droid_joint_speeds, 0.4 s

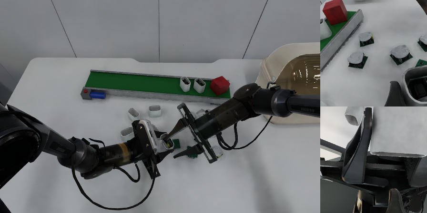R joints 25 105 -56 68 63 31, 219 -5 170, -28 81 -51, -83 -47 -29, 46. L joints -36 108 -25 29 -54 10, 253 15 114, 43 -80 -43, -90 -36 -23, 47. Camera -13 33 677, 58 0 -82, -1 -100 0

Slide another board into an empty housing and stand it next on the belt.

[-0.11, 0.09, -0.28, -0.50, 0.04, 0.28, 0.54, 0.25, 0.20, -0.56, 0.56, 0.26, -0.74, 0.97]
